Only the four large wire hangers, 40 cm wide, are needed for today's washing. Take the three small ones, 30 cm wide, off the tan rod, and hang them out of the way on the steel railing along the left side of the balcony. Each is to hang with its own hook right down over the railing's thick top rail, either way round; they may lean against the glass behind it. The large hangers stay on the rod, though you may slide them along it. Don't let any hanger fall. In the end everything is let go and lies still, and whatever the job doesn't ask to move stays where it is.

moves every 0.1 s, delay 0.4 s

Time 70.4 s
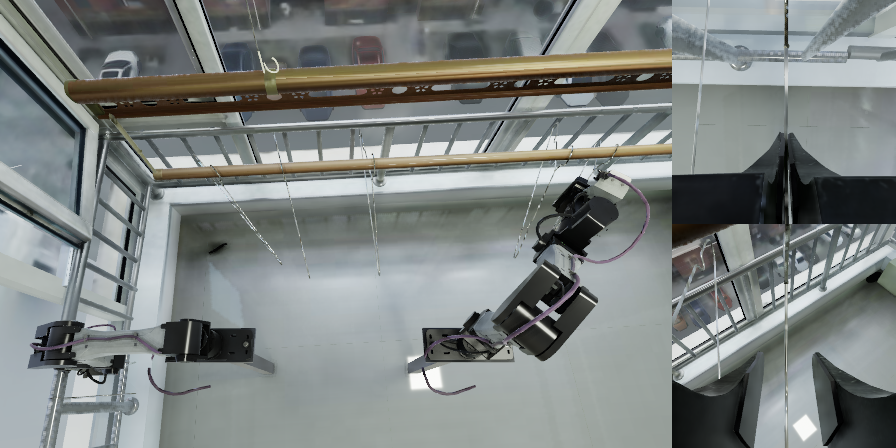C567 R644719365554522581583501445040 L311845276437578495493501600002

L501474500501501501498
L500475501501502504498
L502478501501502506498
L503484501501501506498
L503488500500501506498
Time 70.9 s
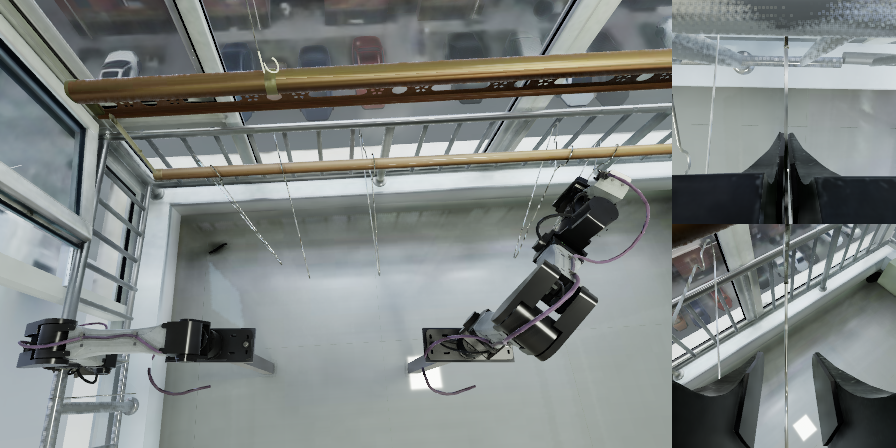C567 R644719365554522581583501445040 L311837276437578495492501600002

L506492501500501505498
L508497501500501504498
L509502502501502503498
L510507502500502503498
L509510502500502504498
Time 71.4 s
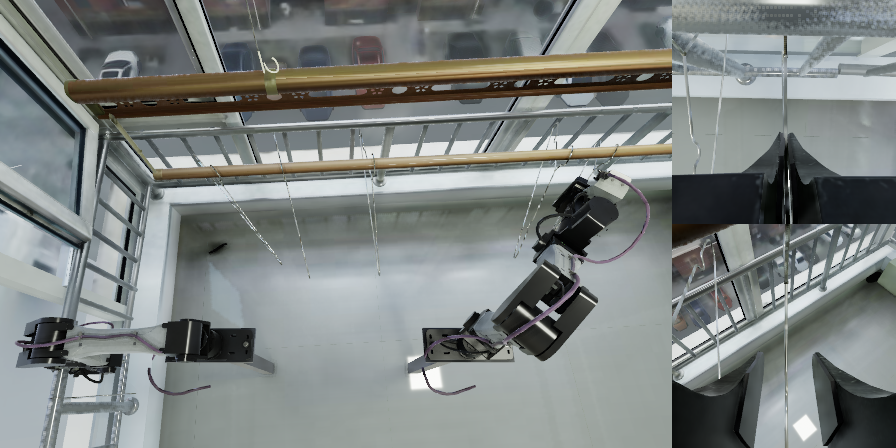C567 R644719365554522581583501445040 L311831275430572494492500600002

L510512502500502504498
L511514502500502504498
L512516502500502504498
L512518502500502504498
L511519502500502502498
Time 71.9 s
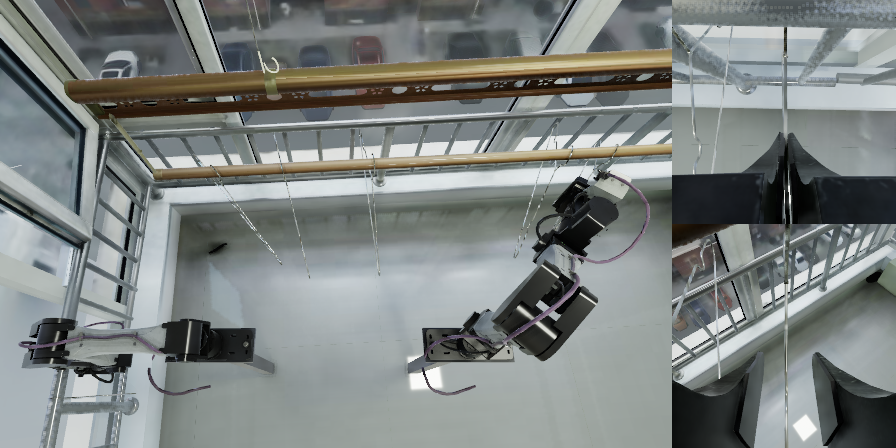C567 R644719365554522581583501445040 L313831275425566494492500600002

L510518502500502501498
L510519502500502500498
L510520502500502500498
L510521502500502500498
L512520502500502497498
